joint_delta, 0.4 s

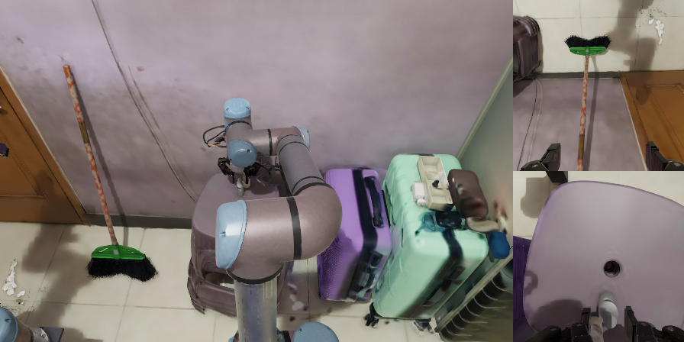R joints 99 -75 98 -112 -90 10, 539 -176 675, 0 0 -100, 1 100 0, 39. L joints 71 -127 111 -103 -81 -14, 375 454 953, 52 -2 -85, 2 100 0, 88. Camera -296 -270 1717, 64 3 -77, 5 -100 0

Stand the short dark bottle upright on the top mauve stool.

R412438497563499412500
